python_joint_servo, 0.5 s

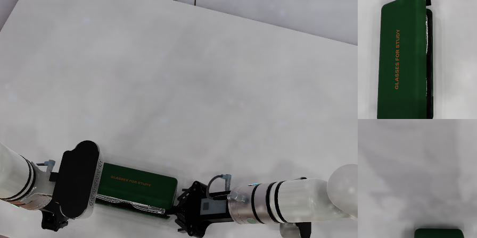R joints 39 110 -138 -55 -75 -43 269, 259 66 35, -7 74 -67, -100 -9 1, 0. L joints -32 -71 155 105 125 51 -159, 228 236 46, 7 -11 -99, -100 0 -7, 20. Camera 100 21 785, 40 8 -91, 20 -98 0
right.servo_j([0.672, 1.921, -2.408, -0.952, -1.308, -0.749, 4.697])
right.gripper.move(0.000)
left.servo_j([-0.566, -1.236, 2.703, 1.837, 2.180, 0.885, -2.767])
left.gripper.move(0.020)

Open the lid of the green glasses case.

right.servo_j([0.677, 1.917, -2.408, -0.956, -1.308, -0.749, 4.703])
left.servo_j([-0.555, -1.495, 2.685, 1.979, 2.557, 1.209, -3.068])
